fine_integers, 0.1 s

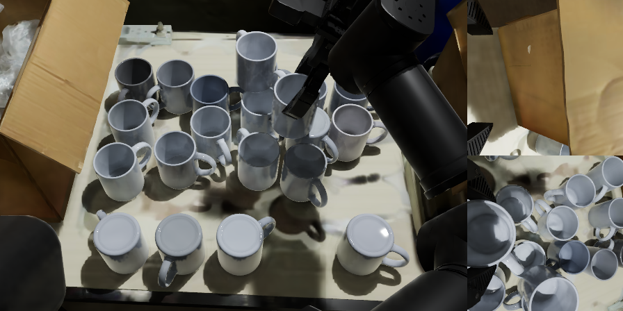R 551 -301 196, 8 33 -94, 96 -27 -1, 83. L 265 336 137, 78 -24 -58, -28 -96 3, 108. Camera -2 -200 862, 54 1 -84, 1 -100 -1
55086,-30080,19578,-23087,-17538,-3987,8288,26513,33648,13704,26447,-3539,13542,10780

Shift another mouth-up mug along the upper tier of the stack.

53839,-23790,19296,-22932,-17688,-4052,7000,26513,33648,13704,26447,-3539,13542,10780
